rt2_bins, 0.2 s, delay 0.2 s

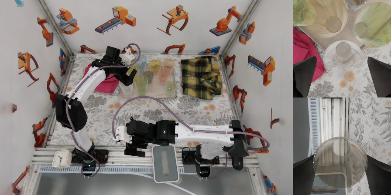R 34 52 175, -1 63 -78, 100 2 0, 83. L 421 119 172, 46 -44 -77, -69 -72 0, 95. Camera -137 -6 946, 48 0 -88, 1 -100 0

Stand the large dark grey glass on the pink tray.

0 146 122 128 128 129 119 145 123 135 131 129 128 133 0
